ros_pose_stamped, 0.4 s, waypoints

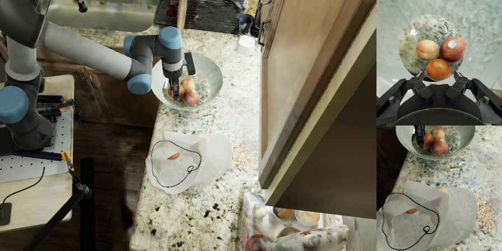R 577 60 65, 0 0 -100, 0 -100 0, 83. Camera 490 -757 1121, 9 52 -85, 98 -18 0
pose: {position: {x: 0.5771, y: 0.0600, z: 0.0653}, orientation: {x: 1.000, y: -0.001, z: 0.002, w: 0.000}}
gripper: {position: 0.0830}

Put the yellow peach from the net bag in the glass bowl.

pose: {position: {x: 0.5772, y: 0.0555, z: 0.0834}, orientation: {x: 1.000, y: 0.004, z: 0.001, w: 0.000}}
gripper: {position: 0.0834}
